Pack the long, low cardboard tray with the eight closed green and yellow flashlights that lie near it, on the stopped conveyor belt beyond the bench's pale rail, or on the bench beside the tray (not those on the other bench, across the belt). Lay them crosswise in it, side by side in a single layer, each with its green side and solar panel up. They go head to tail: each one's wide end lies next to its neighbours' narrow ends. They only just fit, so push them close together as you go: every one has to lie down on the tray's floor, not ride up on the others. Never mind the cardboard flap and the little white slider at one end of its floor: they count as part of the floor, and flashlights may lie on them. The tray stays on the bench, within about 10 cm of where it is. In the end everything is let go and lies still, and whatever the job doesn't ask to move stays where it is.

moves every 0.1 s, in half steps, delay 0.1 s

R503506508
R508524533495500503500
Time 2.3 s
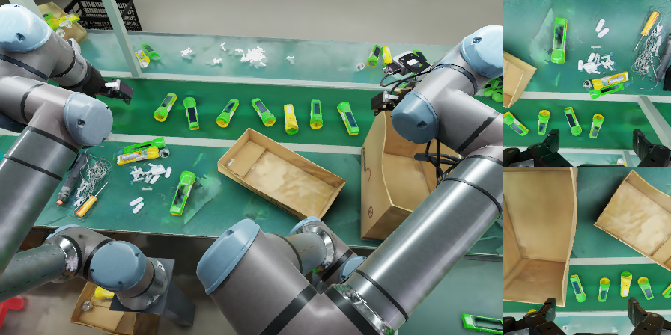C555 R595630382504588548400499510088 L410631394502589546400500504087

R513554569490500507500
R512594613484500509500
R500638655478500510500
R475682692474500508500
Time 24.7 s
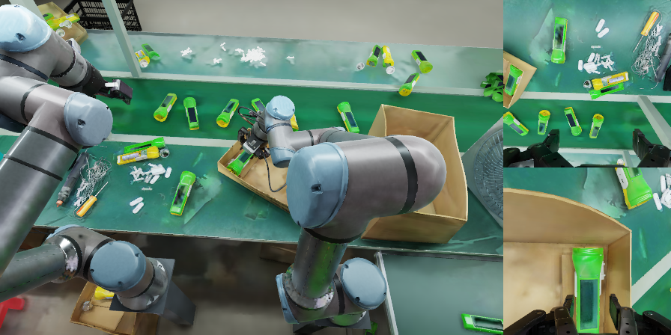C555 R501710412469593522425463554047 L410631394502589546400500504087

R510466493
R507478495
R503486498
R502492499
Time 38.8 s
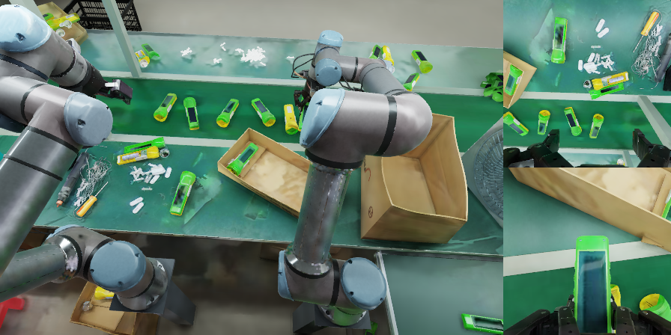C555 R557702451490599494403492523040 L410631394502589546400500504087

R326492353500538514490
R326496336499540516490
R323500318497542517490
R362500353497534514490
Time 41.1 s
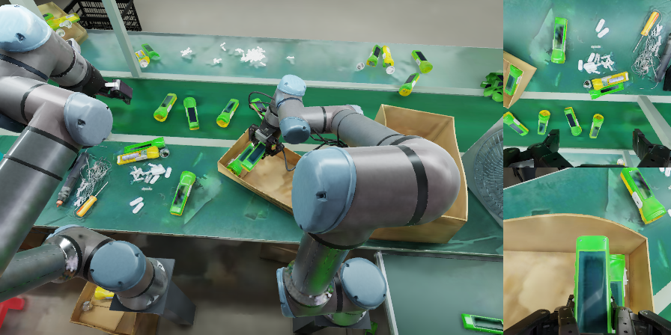C555 R511705405473596498421479557040 L410631394502589546400500504087

R493546505
R493546505
R493544505
R495546506
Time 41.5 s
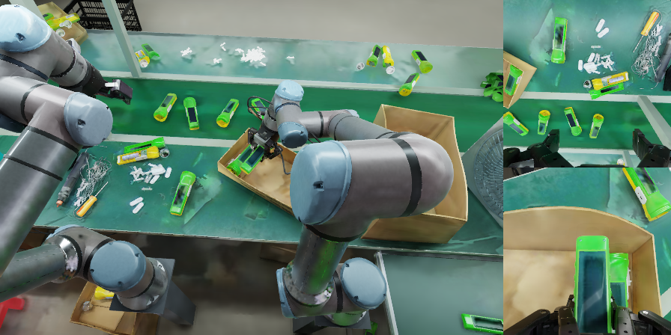C555 R510710406473596498421479557040 L410631394502589546400500504087

R495546506500498500490
R496544508
R497544509
R498546511
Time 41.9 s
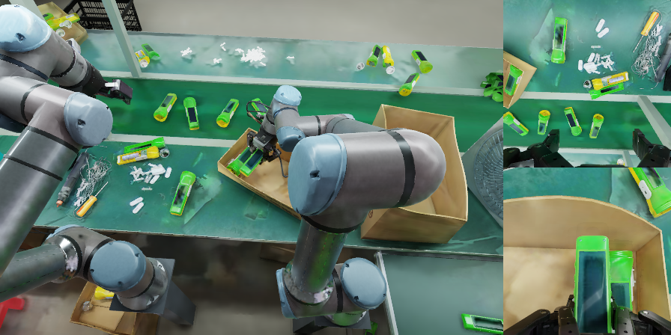C555 R509715407473596498421479557040 L410631394502589546400500504087

R500542510
R501542512
R501540512
R501540512
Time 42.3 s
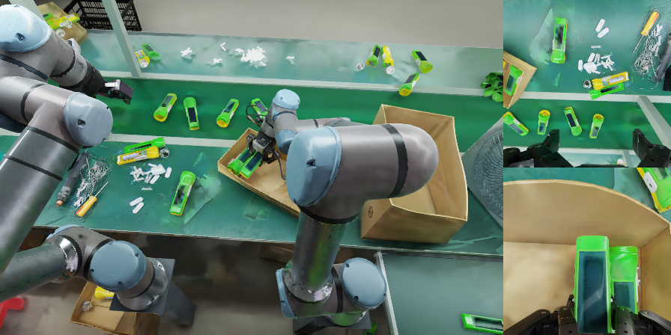C555 R509720408473596498420479557040 L410631394502589546400500504087

R502534511
R501532509
R500528510
R500528510
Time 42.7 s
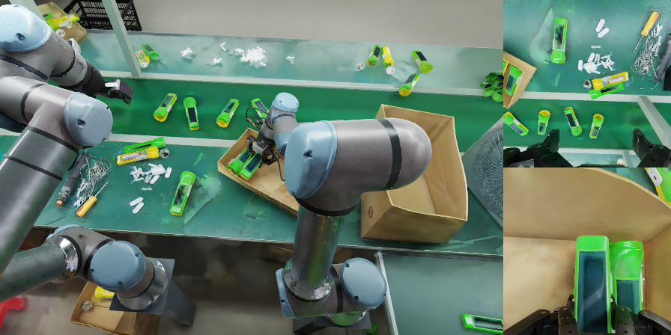C555 R509724409473596498420479557040 L410631394502589546400500504087

R500526510
R500522510
R497516509
R494512512
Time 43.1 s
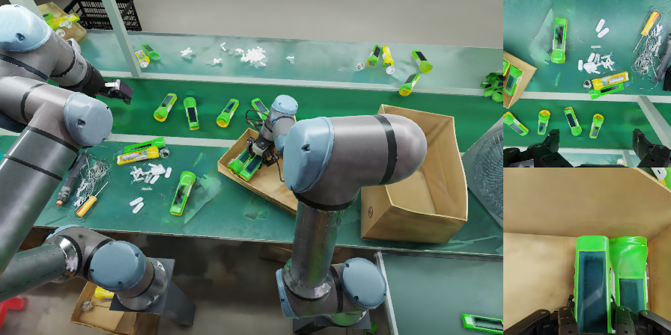C555 R509727410473596498420479557040 L410631394502589546400500504087

R491510511
R491508511
R491508511
R491508511
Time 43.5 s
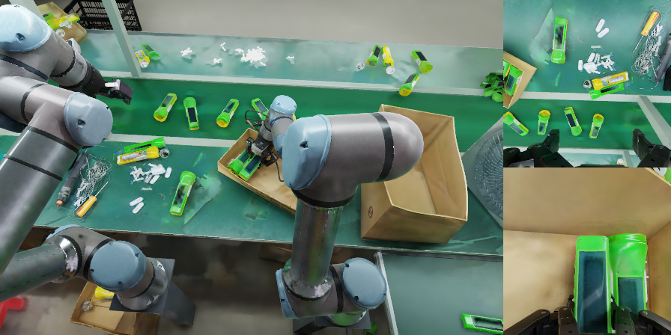C555 R508728411473596498420479557040 L410631394502589546400500504087

R491506508
R491506508
R493504507
R493504507
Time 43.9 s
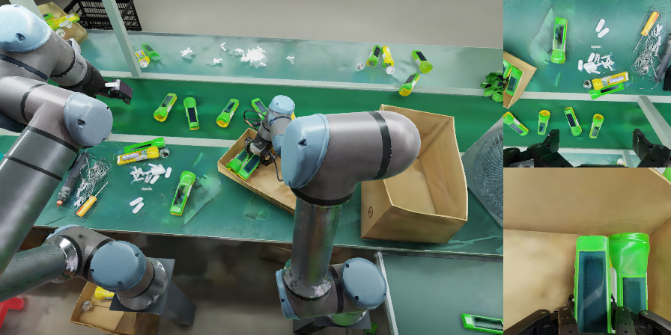C555 R507729412473596498420479557040 L410631394502589546400500504087

R493504507
R493504507
R493504507
R493504507
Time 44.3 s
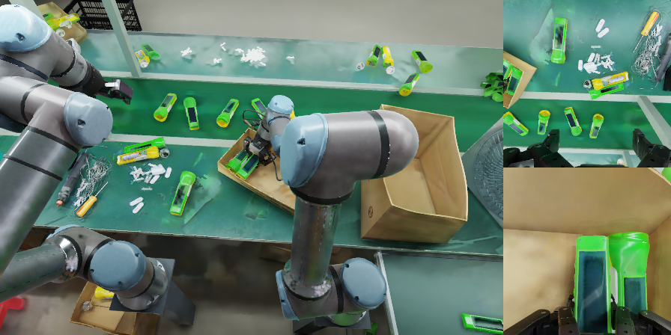C555 R506729412473596498420479557040 L410631394502589546400500504087

R493504507
R495504506
R495504506
R495504506
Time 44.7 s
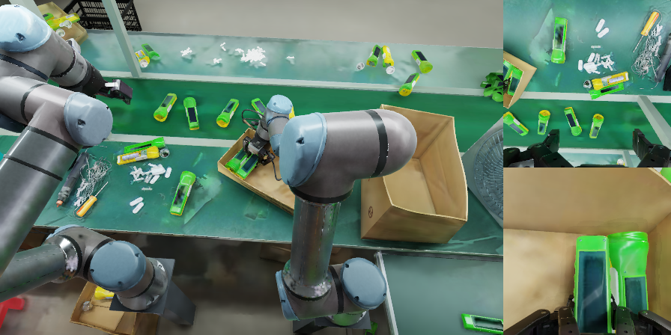C555 R505729413473596498420479557040 L410631394502589546400500504087

R495504506
R496502505
R496502505
R498502504
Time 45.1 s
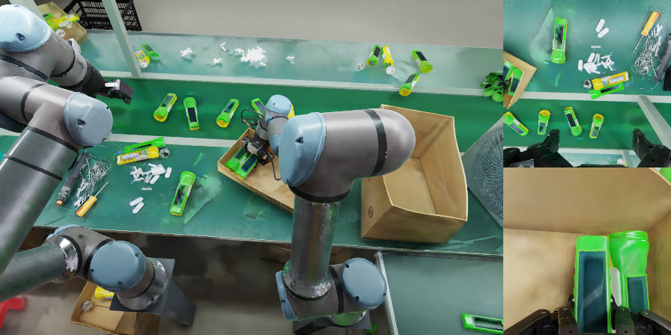C555 R505730413473596498420479557040 L410631394502589546400500504087

hold
hold
hold
hold
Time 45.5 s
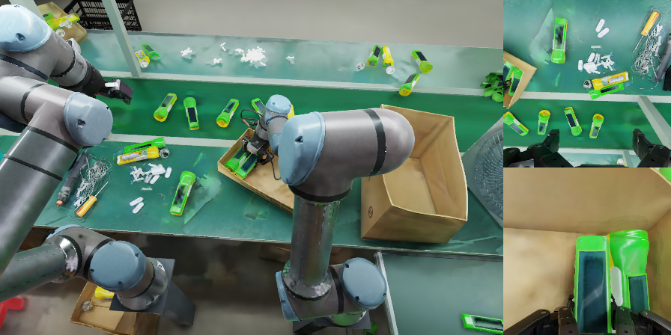C555 R505730414473596498420479557040 L410631394502589546400500504087

R502500499500500500514
R502500499500500500507
R502500499500500500507
R503500498500500500507
